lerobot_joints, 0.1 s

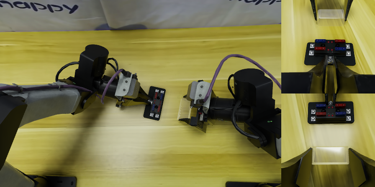R joints 23 85 27 11 -45 -36, 233 -96 28, 17 84 -52, 98 -21 -2, 66. L joints -26 114 44 29 70 39, 258 11 23, -19 -95 -22, -98 20 1, 10. Camera 138 16 605, 23 3 -97, 3 -100 -2
{"right_j1.pos": 22.8, "right_j2.pos": 84.9, "right_j3.pos": 26.8, "right_j4.pos": 11.0, "right_j5.pos": -44.9, "right_j6.pos": -36.2, "right_grip.pos": 76, "left_j1.pos": -26.4, "left_j2.pos": 114.2, "left_j3.pos": 44.0, "left_j4.pos": 28.7, "left_j5.pos": 70.4, "left_j6.pos": 39.2, "left_grip.pos": 12}

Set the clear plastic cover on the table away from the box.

{"right_j1.pos": 22.7, "right_j2.pos": 85.1, "right_j3.pos": 26.6, "right_j4.pos": 11.7, "right_j5.pos": -45.3, "right_j6.pos": -36.6, "right_grip.pos": 29, "left_j1.pos": -26.4, "left_j2.pos": 114.7, "left_j3.pos": 43.2, "left_j4.pos": 28.2, "left_j5.pos": 67.9, "left_j6.pos": 38.5, "left_grip.pos": 0}
